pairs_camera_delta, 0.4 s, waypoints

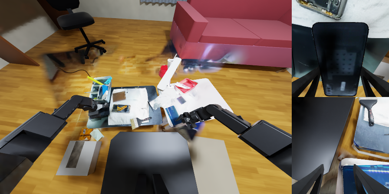R 231 192 569, -62 55 56, -30 -83 48, 53. L -380 127 666, -2 51 86, 28 83 -48, 71. Base. Camera 698, 0 -50 -87

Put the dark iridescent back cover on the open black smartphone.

R: position x=+0 y=+0 z=+0 rotation rx=-0.1 ry=+0.0 rz=+0.0 grip=+1 | L: position x=+120 y=-30 z=+22 rotation rx=+0.1 ry=+9.6 rz=+14.5 grip=-40 | base forward=+0 left=+0 turn_left=+0.0
